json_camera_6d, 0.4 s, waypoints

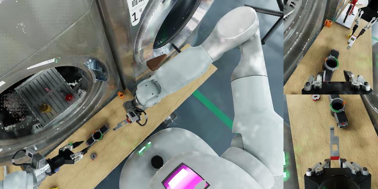R -68 136 884, -30 47 83, -49 -82 29, 24. L -274 245 807, 50 -22 84, 84 36 -41, 50. Camera 1180, 0 -31 -95
{"right": {"position": [-0.068, 0.136, 0.884], "rotation": [-0.822, 0.319, -0.471, -0.486, -0.825, 0.290], "gripper": 0.024}, "left": {"position": [-0.274, 0.245, 0.807], "rotation": [0.211, -0.907, -0.363, 0.841, 0.358, -0.406], "gripper": 0.050}}

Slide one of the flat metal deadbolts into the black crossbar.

{"right": {"position": [-0.074, 0.132, 0.892], "rotation": [-0.809, 0.354, -0.469, -0.509, -0.821, 0.258], "gripper": 0.007}, "left": {"position": [-0.280, 0.239, 0.820], "rotation": [0.445, -0.823, -0.354, 0.778, 0.551, -0.304], "gripper": 0.050}}
